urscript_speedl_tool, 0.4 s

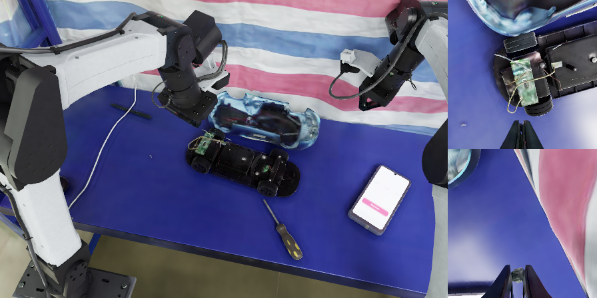R 327 576 551, -13 98 14, 63 -2 77, 11. L -51 565 486, 15 98 15, 80 -3 -60, 4. Camera 698, 1 81 59, 100 -1 0

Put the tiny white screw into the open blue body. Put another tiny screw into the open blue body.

speedl(in_tool([0.000, 0.000, 0.000, 0.00, 0.00, 0.00]), a=5) # right
rq_move(255) # right
speedl(in_tool([0.111, 0.023, 0.019, 0.01, 0.04, -0.30]), a=5) # left
rq_move(255) # left
